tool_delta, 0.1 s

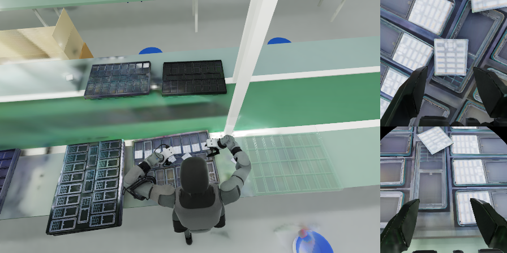R 81 1122 468, -70 71 -10, -13 1 99, 65. L -167 1119 412, 29 91 29, 54 9 -84, 57. Camera 1161, -2 87 50, 100 3 0

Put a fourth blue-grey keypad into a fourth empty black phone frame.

R500500500500500500501 L508501507503502498499
